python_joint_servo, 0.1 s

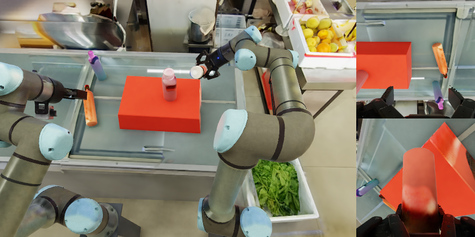R joints 81 -69 79 -94 -48 -150, 655 -101 288, 2 67 -74, -66 -55 -52, 54. L joints 72 -127 111 -104 -83 -14, 372 366 439, 51 -2 -86, 3 100 -1, 87. Camera -90 -43 1056, 53 3 -85, 5 -100 0
right.servo_j([1.411, -1.201, 1.387, -1.643, -0.838, -2.611])
right.gripper.move(0.054)
left.servo_j([1.256, -2.224, 1.943, -1.819, -1.445, -0.241])
left.gripper.move(0.087)

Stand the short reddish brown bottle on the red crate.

right.servo_j([1.377, -1.195, 1.547, -1.610, -0.606, -2.369])
right.gripper.move(0.014)
